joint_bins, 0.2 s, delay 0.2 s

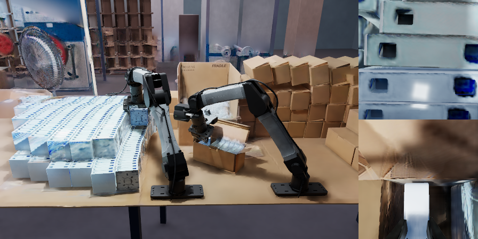R joints 62 127 109 -72 32 101, 281 100 92, 45 -26 -85, -61 -79 -8, 19. L joints 24 126 122 -64 9 20, 480 420 159, 41 1 -91, 4 -100 0, 98. Camera -912 252 664, 93 -3 -37, -3 -100 0

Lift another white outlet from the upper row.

128 129 129 129 127 128 78 128 128 128 128 128 128 115
